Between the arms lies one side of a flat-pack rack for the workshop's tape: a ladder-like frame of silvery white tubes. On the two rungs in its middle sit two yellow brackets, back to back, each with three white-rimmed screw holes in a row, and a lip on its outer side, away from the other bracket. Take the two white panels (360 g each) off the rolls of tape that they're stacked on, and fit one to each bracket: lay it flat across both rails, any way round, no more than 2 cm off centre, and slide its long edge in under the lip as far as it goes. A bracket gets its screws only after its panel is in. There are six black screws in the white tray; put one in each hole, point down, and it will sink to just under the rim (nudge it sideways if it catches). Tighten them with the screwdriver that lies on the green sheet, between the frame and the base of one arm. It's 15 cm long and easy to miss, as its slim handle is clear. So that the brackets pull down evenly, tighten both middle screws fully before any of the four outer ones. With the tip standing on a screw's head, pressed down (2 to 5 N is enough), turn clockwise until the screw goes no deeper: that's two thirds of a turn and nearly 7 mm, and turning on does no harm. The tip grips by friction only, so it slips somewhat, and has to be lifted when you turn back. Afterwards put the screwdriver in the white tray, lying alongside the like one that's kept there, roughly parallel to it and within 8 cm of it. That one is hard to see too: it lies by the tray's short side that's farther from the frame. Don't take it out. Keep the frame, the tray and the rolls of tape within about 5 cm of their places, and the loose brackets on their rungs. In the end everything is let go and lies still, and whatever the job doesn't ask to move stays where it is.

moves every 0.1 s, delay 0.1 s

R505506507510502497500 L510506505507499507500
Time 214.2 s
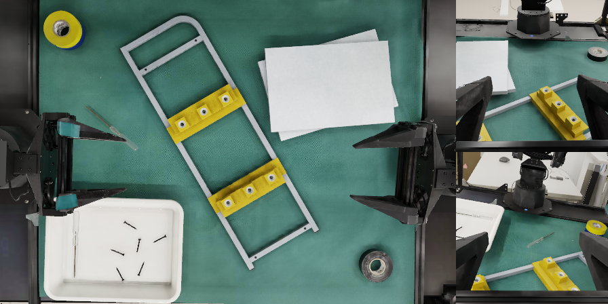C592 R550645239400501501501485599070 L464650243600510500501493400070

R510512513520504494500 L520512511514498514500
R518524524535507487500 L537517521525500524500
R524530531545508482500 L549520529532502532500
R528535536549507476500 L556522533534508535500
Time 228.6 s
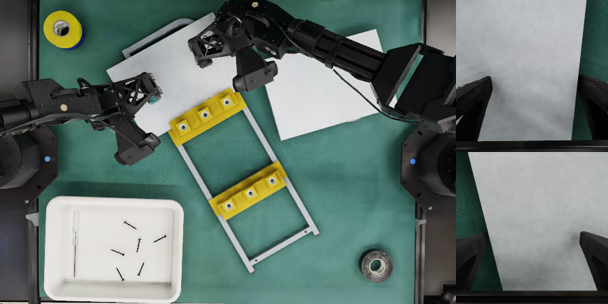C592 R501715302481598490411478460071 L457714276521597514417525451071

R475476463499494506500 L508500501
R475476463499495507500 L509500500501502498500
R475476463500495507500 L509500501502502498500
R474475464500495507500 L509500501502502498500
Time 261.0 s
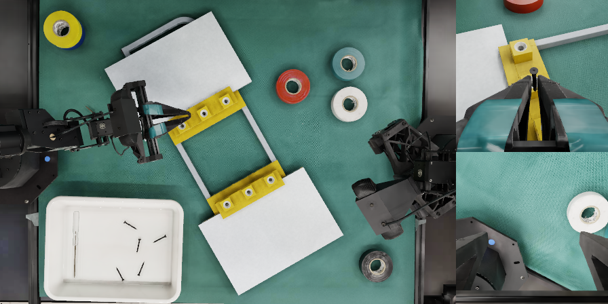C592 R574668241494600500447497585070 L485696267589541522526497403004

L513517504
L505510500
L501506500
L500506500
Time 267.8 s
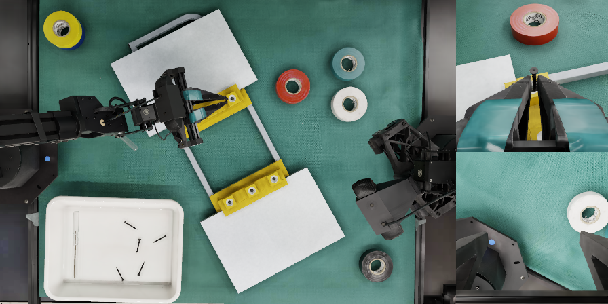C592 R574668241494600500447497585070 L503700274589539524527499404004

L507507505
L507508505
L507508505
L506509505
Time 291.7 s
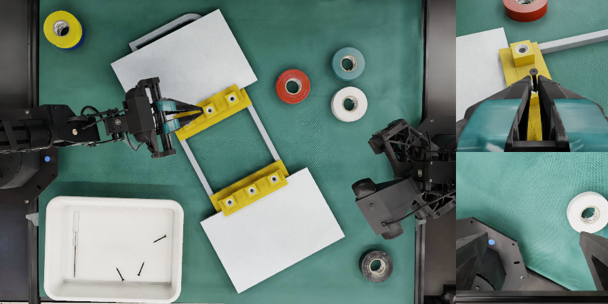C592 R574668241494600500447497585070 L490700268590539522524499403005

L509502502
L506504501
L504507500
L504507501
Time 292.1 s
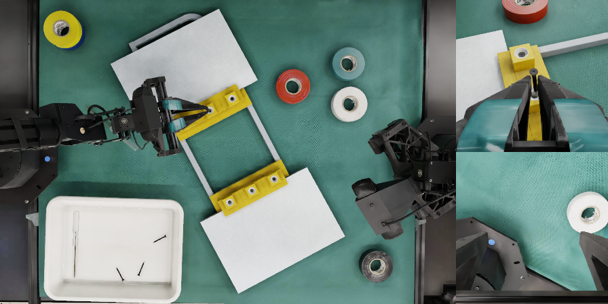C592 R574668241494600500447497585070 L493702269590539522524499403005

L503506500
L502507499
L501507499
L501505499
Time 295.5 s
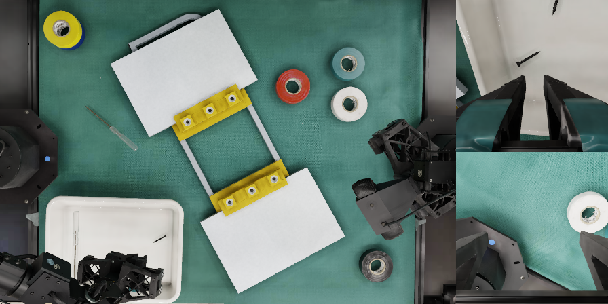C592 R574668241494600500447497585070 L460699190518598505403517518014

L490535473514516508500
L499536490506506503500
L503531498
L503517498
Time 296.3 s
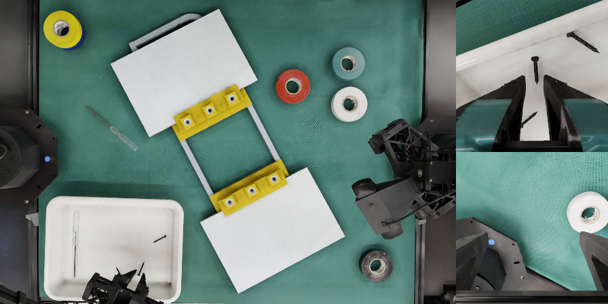C592 R574668241494600500447497585070 L457713180511598518408503540014

L499500502
L499500502
hold
hold
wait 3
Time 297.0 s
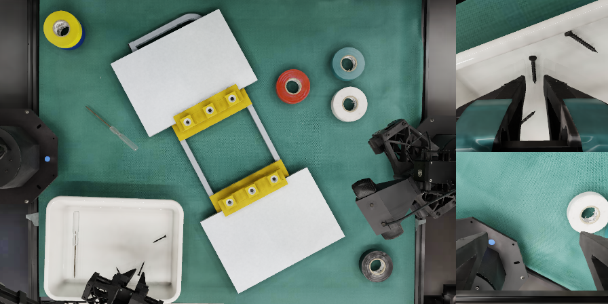C592 R574668241494600500447497585070 L456713180511598519408502539014

L500503500500499500500
L501506500500498500500
L501508500500497500500
L501507500
L502506500
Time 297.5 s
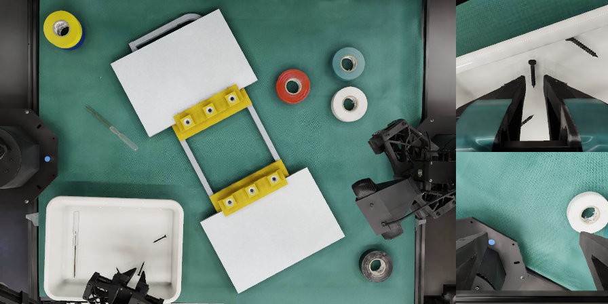C592 R574668241494600500447497585070 L456714180510598520407502537014

L501508500
L501508501
L501507500
L501505501
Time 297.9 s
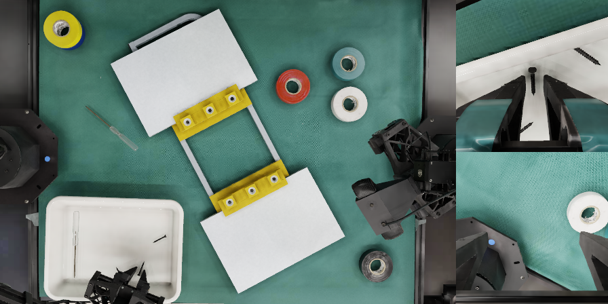C592 R574668241494600500447497585070 L456717180510598520407502537014

L501503501
L500500500
hold
L499499500
L500498500
L500497499
L500497499
L500496499
L501496498
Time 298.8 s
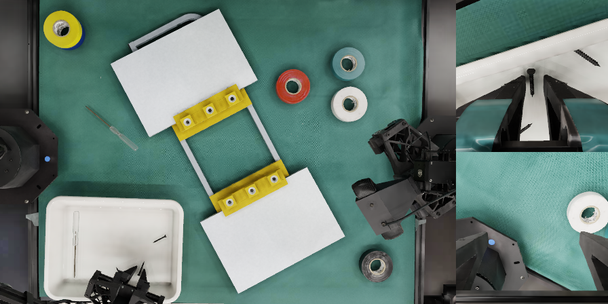C592 R574668241494600500447497585070 L456717181510597520407502536014

L501496497
L502496497
L502496496
L502496496499501499486
L502496497499501499486
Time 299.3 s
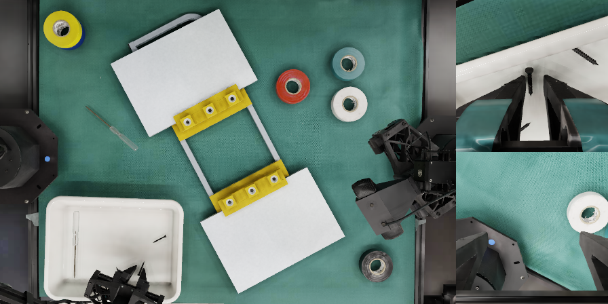C592 R574668241494600500447497585070 L456717181509597521407501536010

L502496497
L502497498
L502496497
L501497498
L501498498
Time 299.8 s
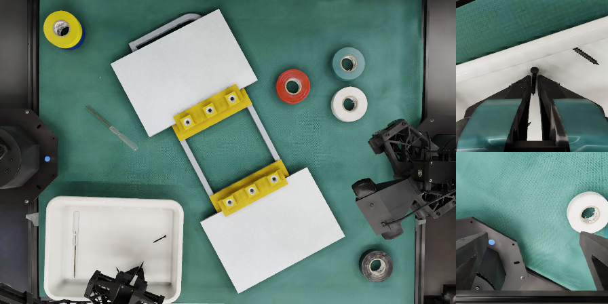C592 R574668241494600500447497585070 L456716181510597520407502536005

L501488499
L501478499
L502461502498498499497
L503451504497497499497
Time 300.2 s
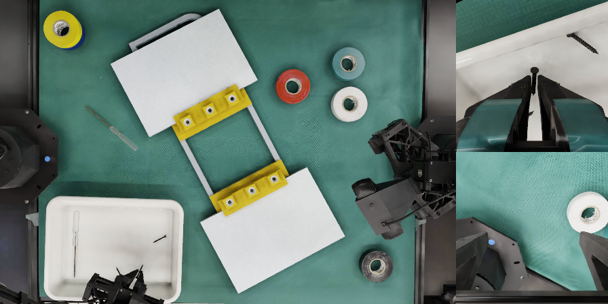C592 R574668241494600500447497585070 L456711180511597520407503536005

L516459515485485491496
L529473526474473485497
L541487539465462480497
L546496546461457478497
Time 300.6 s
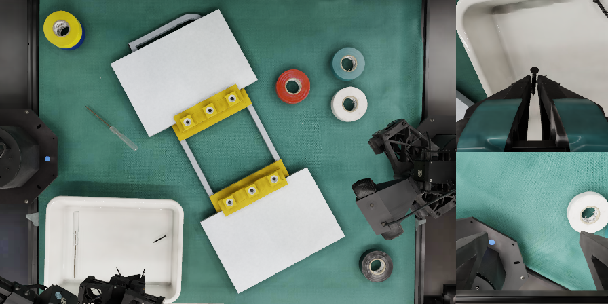C592 R574668241494600500447497585070 L465696187525597497403525506004

L548498548459455476497
L548498549459455476497
L550499551458456476497
L551499554458457476497
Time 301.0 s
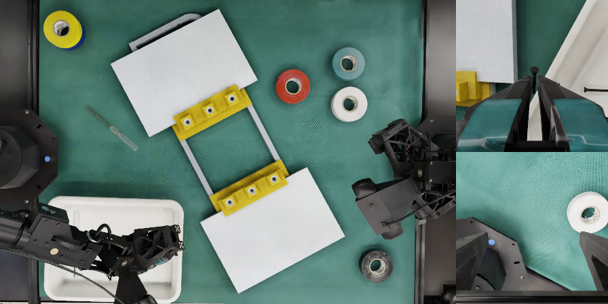C592 R574668241494600500447497585070 L480695201557579476425538446004

L553499557458460475497
L553502558459464474497
L549509549466472476497
L545517541472478480497
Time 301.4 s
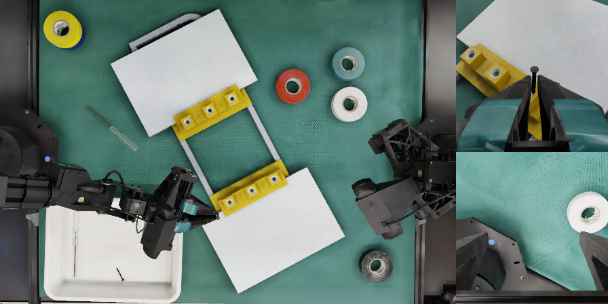C592 R574668241494600500447497585070 L500692219589541479472514405004

L535521523484488488497
L526523509494495495497
L513519503
L505514502
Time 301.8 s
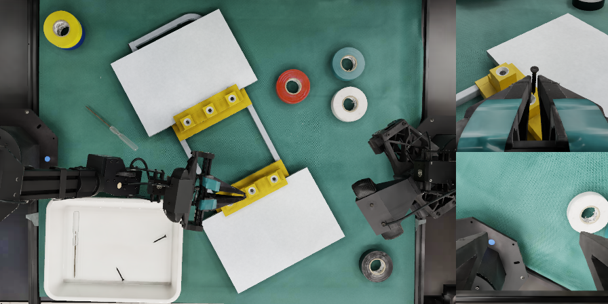C592 R574668241494600500447497585070 L513697225596524487487498401004

L501510503
L499509502
L500509503
L499509502
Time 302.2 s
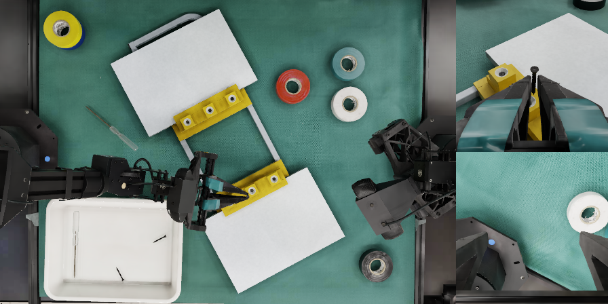C592 R574668241494600500447497585070 L513698225596524487487498401004

L499507502
L499505502
L500502502
hold
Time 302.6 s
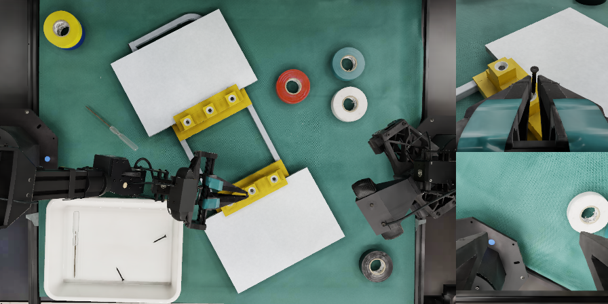C592 R574668241494600500447497585070 L513699226596525487487498401004

hold
hold
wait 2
L504503500
L508506501501499501497
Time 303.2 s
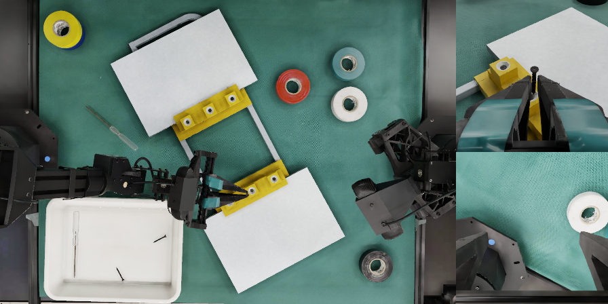C592 R574668241494600500447497585070 L513700226596525487487498401004

L508505501
L506506501
L504507500
L503508500
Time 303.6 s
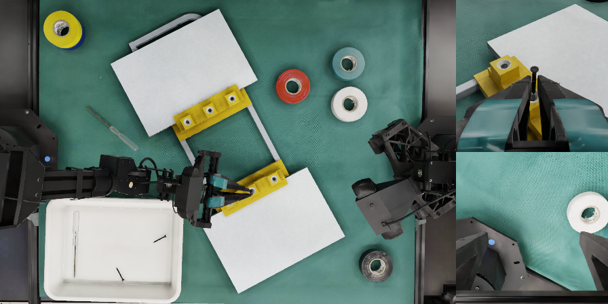C592 R574668241494600500447497585070 L515702226596526488488498401004

L504506500
L503505500
L502507501
L501503501
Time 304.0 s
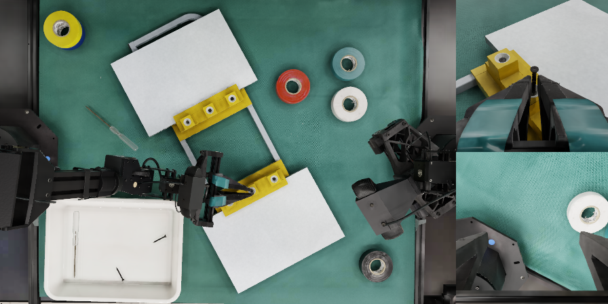C592 R574668241494600500447497585070 L516705226596526488488498401004

hold
L502498500
hold
L501499500501500499514
L500500500501501499511
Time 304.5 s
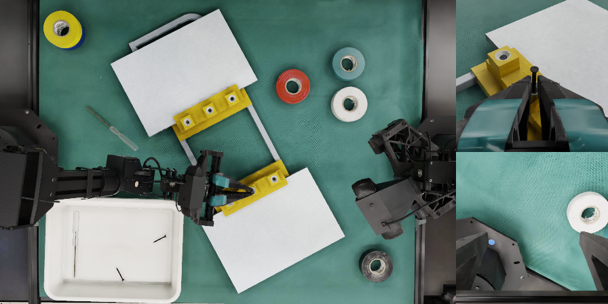C592 R574668241494600500447497585070 L516706226596526488489498401005

L500500500501500500507
hold
hold
hold
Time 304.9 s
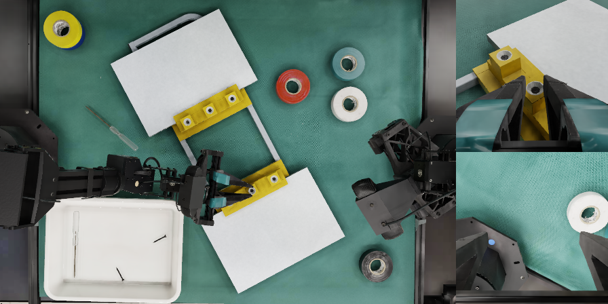C592 R574668241494600500447497585070 L516706227596526489489499401014

hold
L500500498
L495492499
L491484501
L476480493494500510500
L464481485489500520500
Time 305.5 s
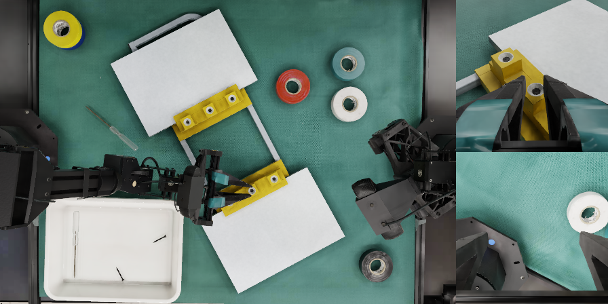C592 R574668241494600500447497585070 L515704227595528489489498401014

L452488474483498532500
L445498467481497540500
L442502464483493545500
L441503465487492547500
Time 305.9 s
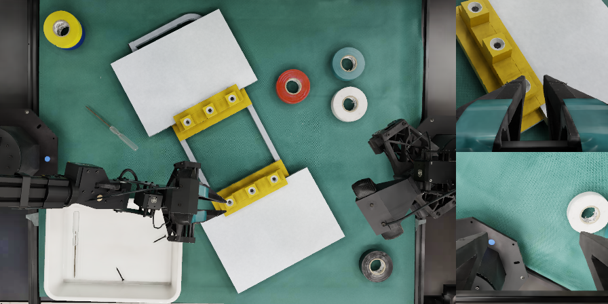C592 R574668241494600500447497585070 L499699218578560483499475403014

L444499463492489548500
L445497464496487549500
L447499467504487549500
L449503469510488548500
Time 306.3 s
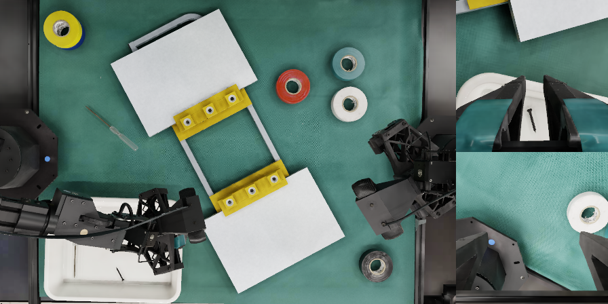C592 R574668241494600500447497585070 L479699205533593485531474409014

L462522478510492536500
L474536485508495524500
L489539494505497512500
L496536498503498505500
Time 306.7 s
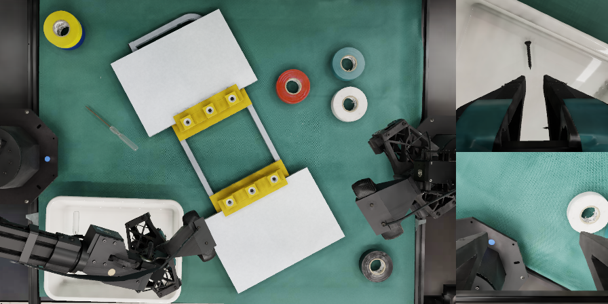C592 R574668241494600500447497585070 L467706197495600496545498411014

L500522498
L499511499
L496505501
L496504502
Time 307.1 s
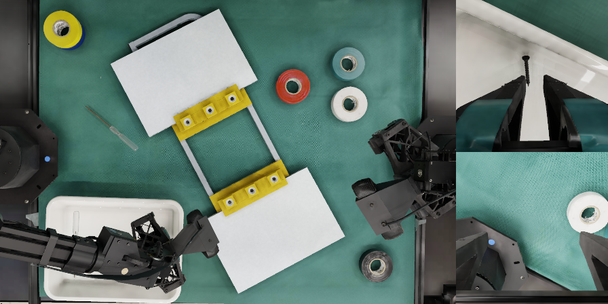C592 R574668241494600500447497585070 L468712197494600497546500411014

L496504502
L496504502
L496503501
L498501501
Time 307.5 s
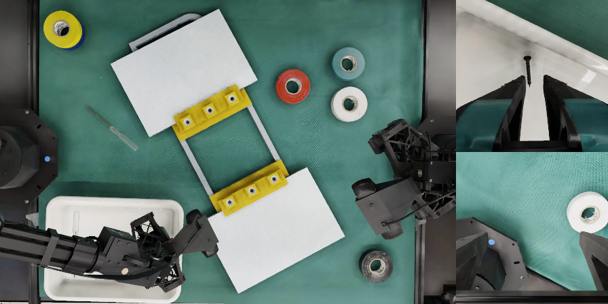C592 R574668241494600500447497585070 L467713197493600497546501411014

hold
hold
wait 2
L500503501
L500506501500499501500
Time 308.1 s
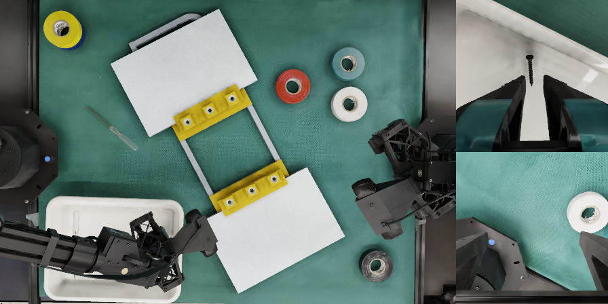C592 R574668241494600500447497585070 L466713197492600498546501411014

L500507502
L501505501
L501506501
L501507501
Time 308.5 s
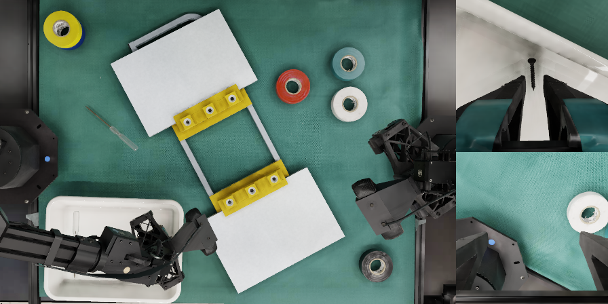C592 R574668241494600500447497585070 L466715197492600498547502412014

L501505501
L502504501
L502505501
L502504501
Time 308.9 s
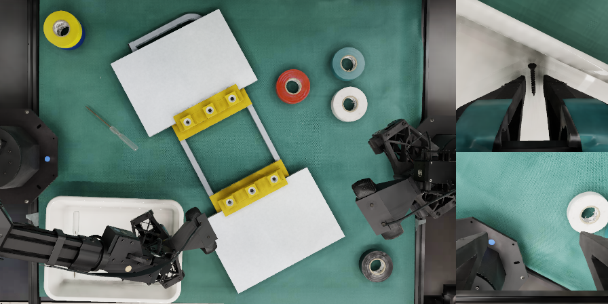C592 R574668241494600500447497585070 L466717197492600498547502412014

L500500500
L500500500
L501499500
L500498500
L500497501
L500496500
L500496500
L501495500
L502493500
L502494500
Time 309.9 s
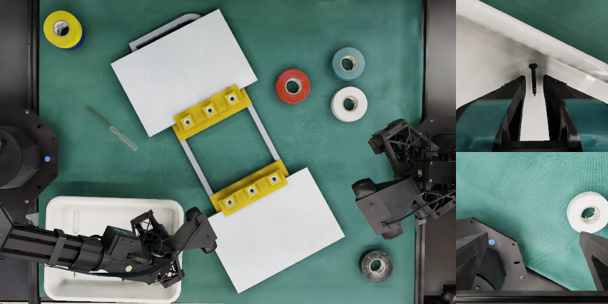C592 R574668241494600500447497585070 L466717197491600498547503412014

L503494499
L504494499
L504494499
L504494499499500498486
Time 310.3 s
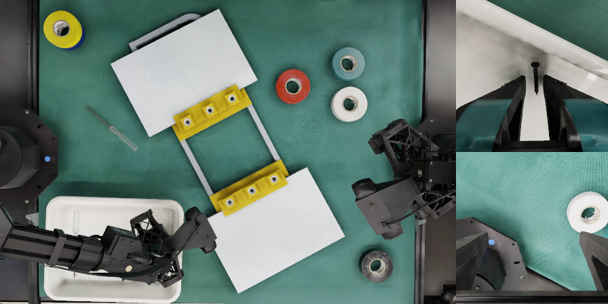C592 R574668241494600500447497585070 L465717198490600499547503412014

L504494499499500498486
L504495499
L503496499
L503498500
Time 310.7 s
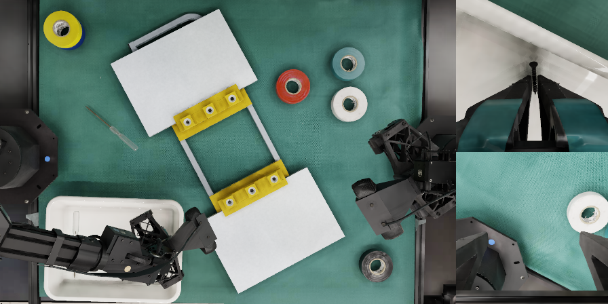C592 R574668241494600500447497585070 L466716197491600498547503412004

L502499500
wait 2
L501488499
L501478500
L502463502499501498497
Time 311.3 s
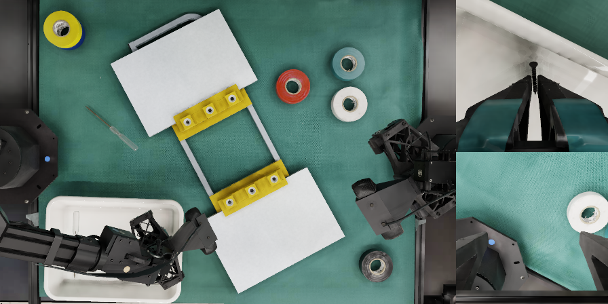C592 R574668241494600500447497585070 L466713197492600498547502412004

L503455503498502495497
L511460508493504483497
L518470513488507473497
L523485521489509462497
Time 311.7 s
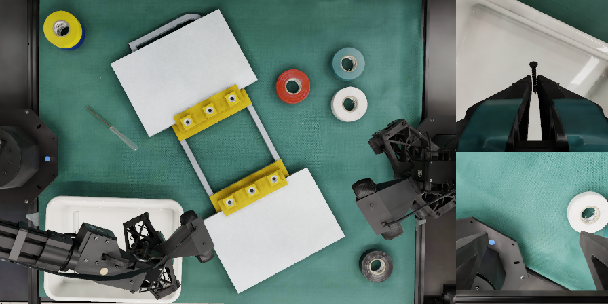C592 R574668241494600500447497585070 L469699198505599491542490410004

L525495524491510456497
L527498524496510454497
L527499525501509455497
L526499525508507456497
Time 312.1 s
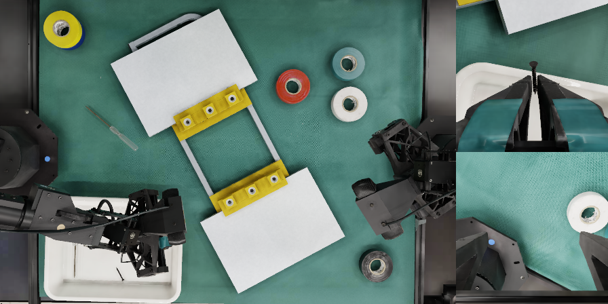C592 R574668241494600500447497585070 L479696206554581477517463409004

L525498525513507458497
L525501527518503460497
L524504528521500462497
L524511522520499469497
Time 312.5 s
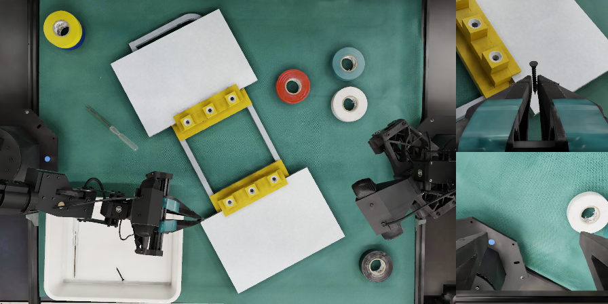C592 R574668241494600500447497585070 L491692215588544482492477403004

L525516518518498475497
L521522510511498487497
L520522503505499495497
L511519500
